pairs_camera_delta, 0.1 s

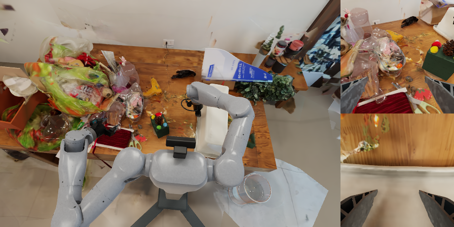R 207 -6 1251, 25 51 83, 13 -86 49, 59. L -337 56 1025, 38 -34 86, 88 42 -23, 83. Camera 1181, 1 -49 -87

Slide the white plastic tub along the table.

R: position x=+2 y=+0 z=+0 rotation rx=+0.1 ry=+0.2 rz=-0.1 grip=-1
